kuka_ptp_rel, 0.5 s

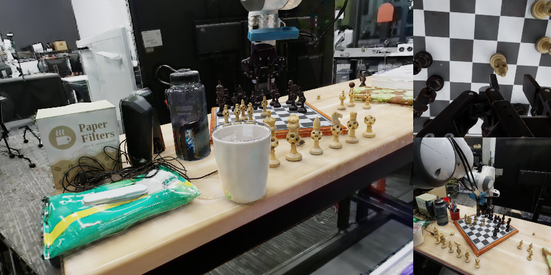R joints 2 10 -4 -111 3 122 25, 599 -20 118, 0 3 -100, 49 87 2, 36. Camera -72 584 266, 83 -46 -33, -51 -85 -9

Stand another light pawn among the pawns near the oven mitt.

PTP_REL {A1 -0.13, A2 0.09, A3 0.01, A4 -0.14, A5 0.41, A6 0.22, A7 -0.21}
GRIP(34.9)
